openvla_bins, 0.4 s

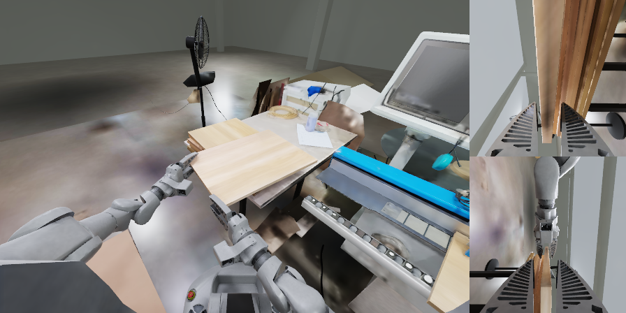R -76 166 680, -59 -47 65, 0 -81 -59, 43. L -183 12 891, 44 -53 73, 0 81 59, 45. Base. Camera 665, 1 -81 -59

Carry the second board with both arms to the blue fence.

154 126 130 129 134 130 97 114 134 107 131 130 127 98 128 128 128
